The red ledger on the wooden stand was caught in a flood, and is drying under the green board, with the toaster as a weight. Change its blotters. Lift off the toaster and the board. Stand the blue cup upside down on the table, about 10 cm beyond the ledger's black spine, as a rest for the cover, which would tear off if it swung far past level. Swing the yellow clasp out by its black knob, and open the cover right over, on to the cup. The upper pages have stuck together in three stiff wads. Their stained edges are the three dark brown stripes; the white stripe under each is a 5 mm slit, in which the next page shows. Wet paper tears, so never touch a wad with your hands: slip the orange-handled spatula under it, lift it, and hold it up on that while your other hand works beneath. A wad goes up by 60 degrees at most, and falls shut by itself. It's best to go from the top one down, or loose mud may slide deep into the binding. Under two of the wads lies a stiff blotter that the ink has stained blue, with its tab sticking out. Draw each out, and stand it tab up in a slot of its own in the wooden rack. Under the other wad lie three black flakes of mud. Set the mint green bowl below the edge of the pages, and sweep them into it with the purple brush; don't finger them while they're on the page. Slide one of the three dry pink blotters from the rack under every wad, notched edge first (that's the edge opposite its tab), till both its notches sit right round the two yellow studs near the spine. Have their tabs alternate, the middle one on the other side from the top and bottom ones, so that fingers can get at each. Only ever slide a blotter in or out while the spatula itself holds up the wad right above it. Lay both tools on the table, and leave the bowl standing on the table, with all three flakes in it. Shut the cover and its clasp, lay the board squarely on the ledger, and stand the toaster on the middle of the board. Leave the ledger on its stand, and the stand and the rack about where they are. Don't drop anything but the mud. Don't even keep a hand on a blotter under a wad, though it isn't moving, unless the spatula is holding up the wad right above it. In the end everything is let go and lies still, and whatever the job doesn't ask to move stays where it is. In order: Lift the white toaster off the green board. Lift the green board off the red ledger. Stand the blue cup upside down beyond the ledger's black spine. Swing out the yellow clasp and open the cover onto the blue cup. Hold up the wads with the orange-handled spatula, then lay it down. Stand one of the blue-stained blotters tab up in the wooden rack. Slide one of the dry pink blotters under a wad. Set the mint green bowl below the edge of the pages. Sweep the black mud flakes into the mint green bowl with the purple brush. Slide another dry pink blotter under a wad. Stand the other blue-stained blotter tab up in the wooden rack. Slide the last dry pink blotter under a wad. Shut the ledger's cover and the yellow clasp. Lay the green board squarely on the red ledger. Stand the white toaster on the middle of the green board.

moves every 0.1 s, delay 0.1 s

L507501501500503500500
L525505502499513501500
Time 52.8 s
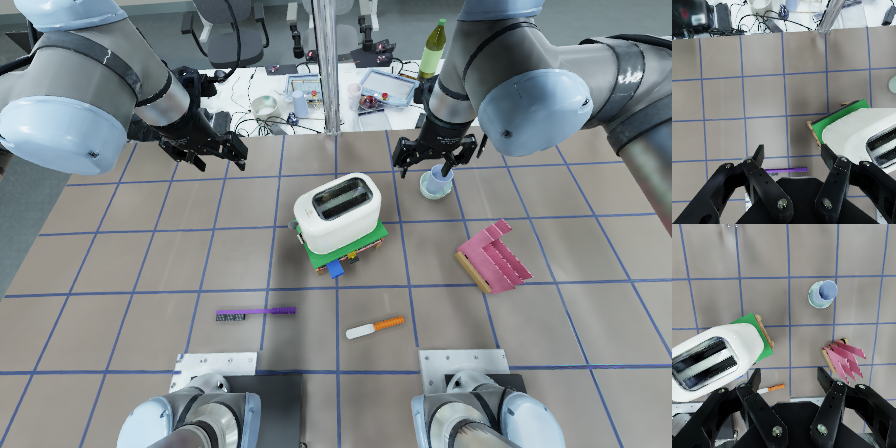C566 R543612329501600499600499501087 L432606333500599511600500499088

L552510503497527502500
L583516502496542503500
L611522497494556504500
L631527489494565504500
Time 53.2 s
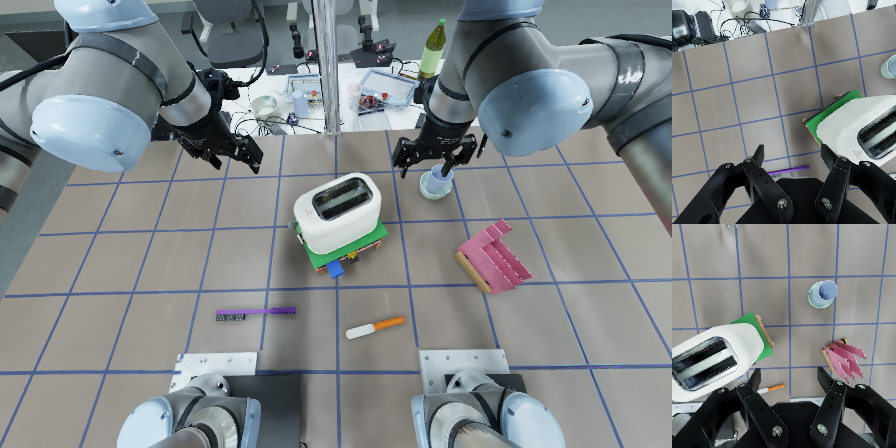C566 R543612329501600499600499501087 L442608333501600509598501480088

L606522488495552503500
L611524480495554503500
L607525474495552503500
L603525471495550502500
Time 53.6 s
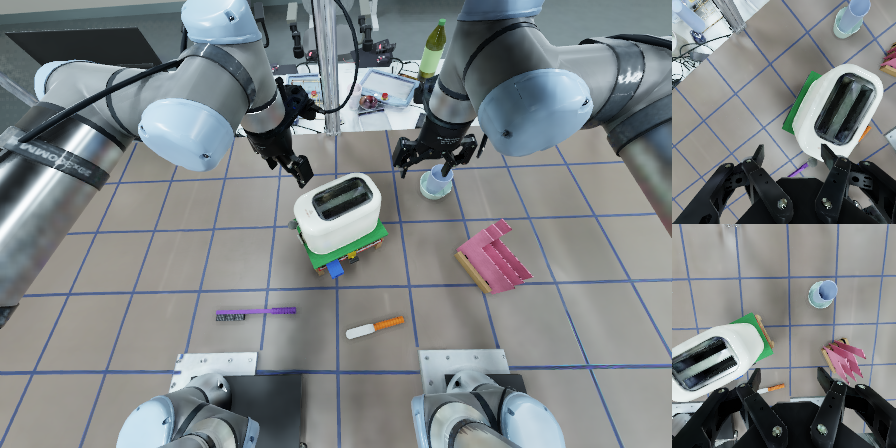C566 R543612329501600499600499501087 L470614330501600504577502437088

L585521473496542502500
L559515480497529501500
L536509487498517501500
L519504493499509500500
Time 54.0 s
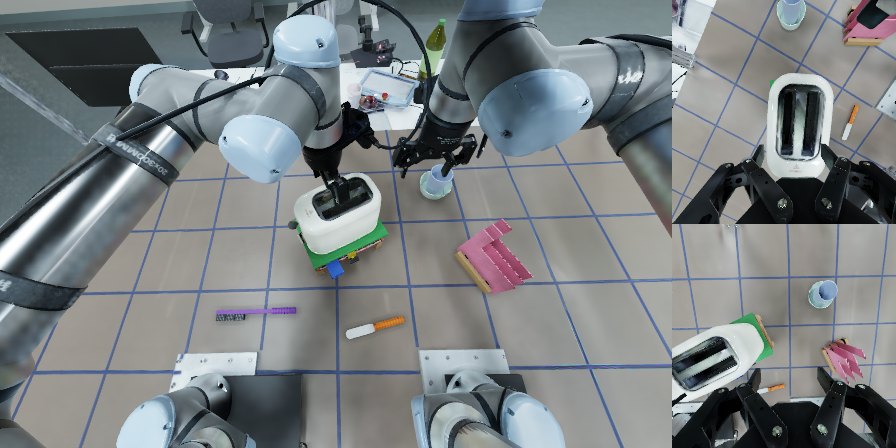C566 R543612329501600499600499501087 L491619324500600500550500414088

L509502497500504500500
L505500499
L502500500
hold
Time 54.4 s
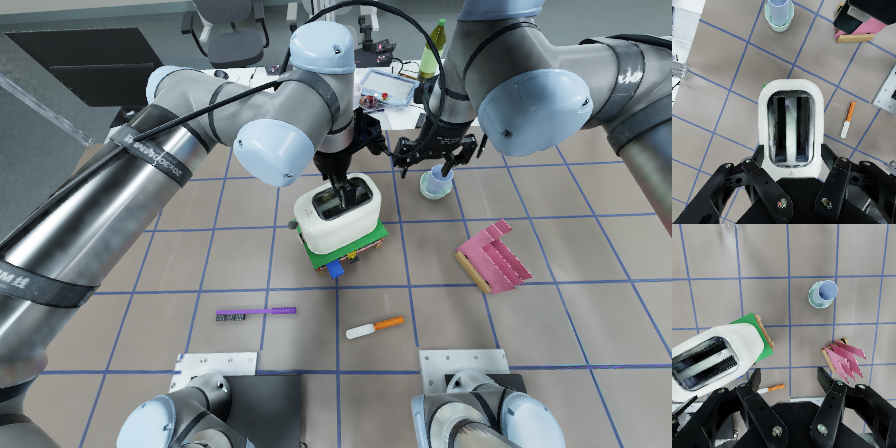C566 R543612329501600499600499501087 L494620323500600500546500411088

hold
hold
L500502500500500500460
L500505500500500500460
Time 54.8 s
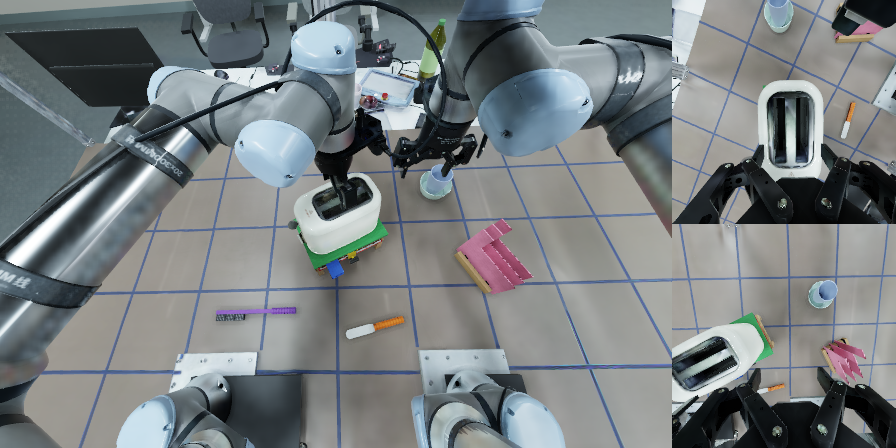C566 R543612329501600499600499501087 L495620323500600500545500411088

L501507500500500500460
L501510499
L501511499499500500460
L501511499499500500473
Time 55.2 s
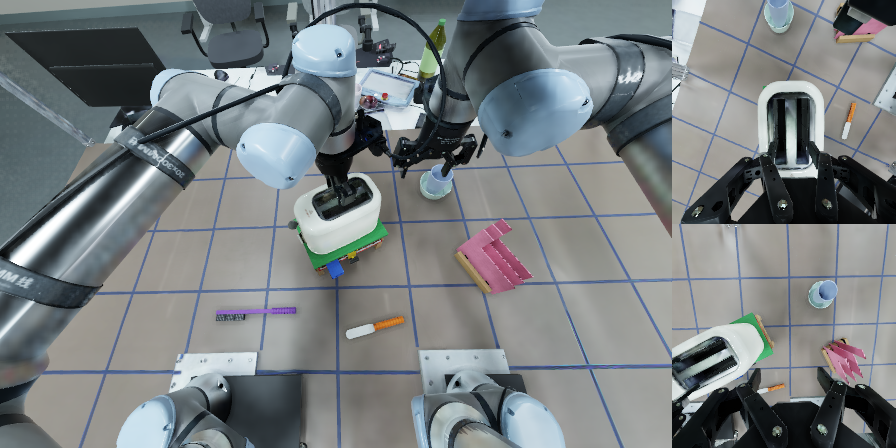C566 R543612329501600499600499501087 L495621323500600500545500411047

L501511499499500500482
L501512499500500500482
L501513499500500501495
L501514499
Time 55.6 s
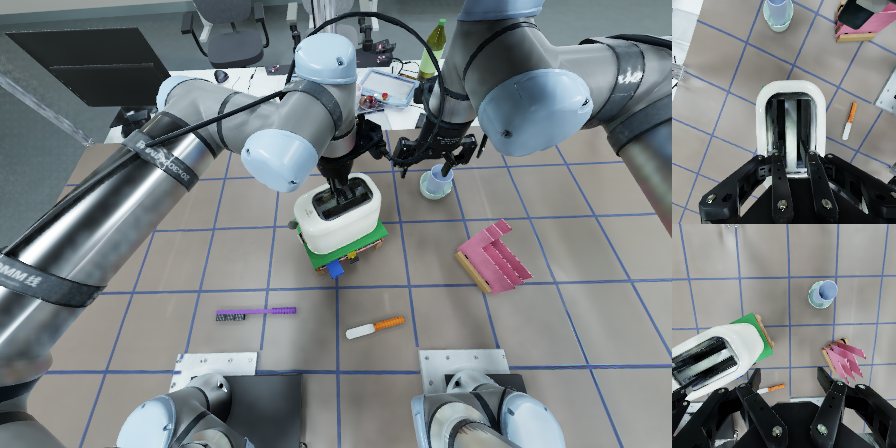C566 R543612329501600499600499501087 L495623323500600500545500411030

L500514499
L500514499
L499513499
L499512499
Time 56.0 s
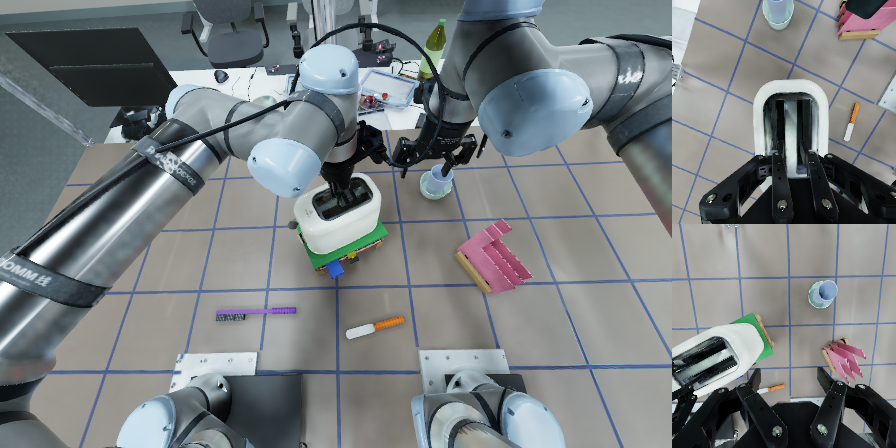C566 R543612329501600499600499501087 L496626323500600500545500411029

L499511499
L499510499
L499510499
L499509499
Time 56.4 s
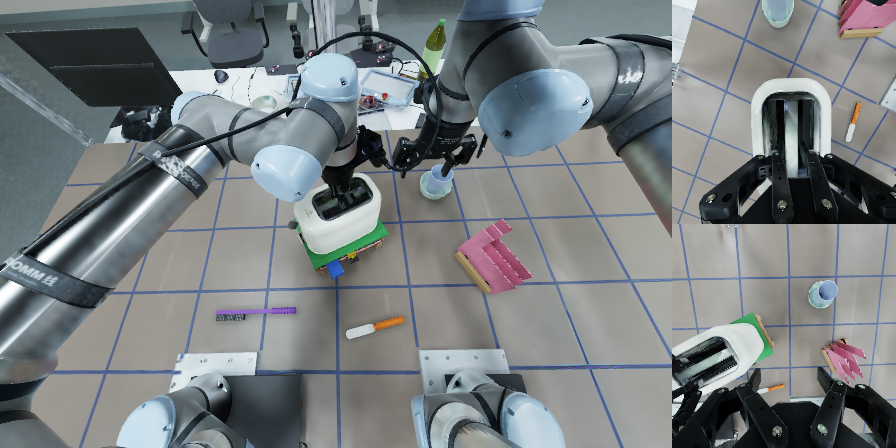C566 R543612329501600499600499501087 L496629323500600500545500411029

L499508499
L499507499
L499507499
L499506499
